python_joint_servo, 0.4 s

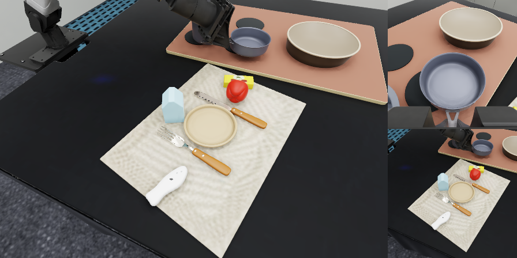R joints 6 128 94 -4 -29 -21, 565 130 60, 64 55 -54, 66 -75 0, 12. Camera 702 -392 374, -25 53 -81, 92 40 -2
arm.servo_j([0.109, 2.230, 1.642, -0.070, -0.502, -0.362])
arm.gripper.move(0.012)

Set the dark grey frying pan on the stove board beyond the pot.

arm.servo_j([0.121, 2.284, 1.634, -0.010, -0.550, -0.385])
arm.gripper.move(0.000)
